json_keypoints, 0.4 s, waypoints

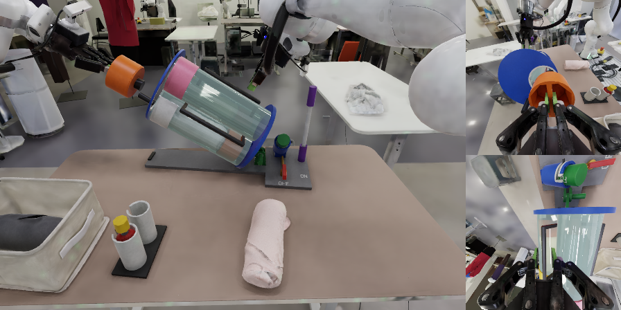R 716 -101 285, 28 40 -87, -95 23 -20, 34. L 629 283 356, -12 -85 -51, -99 12 2, 11. Camera -94 -39 568, 82 1 -57, 0 -100 -2
{"right": {"points": [682.9, -148.8, 389.9, 741.8, -106.8, 290.5, 690.9, -94.3, 280.0]}, "left": {"points": [643.2, 384.7, 417.1, 614.2, 284.5, 355.9, 644.5, 280.7, 355.4]}}

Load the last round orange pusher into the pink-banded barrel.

{"right": {"points": [681.7, -147.9, 392.0, 741.5, -106.6, 292.8, 689.9, -93.8, 281.8]}, "left": {"points": [654.0, 375.3, 412.8, 630.3, 274.6, 351.1, 650.6, 272.1, 350.8]}}
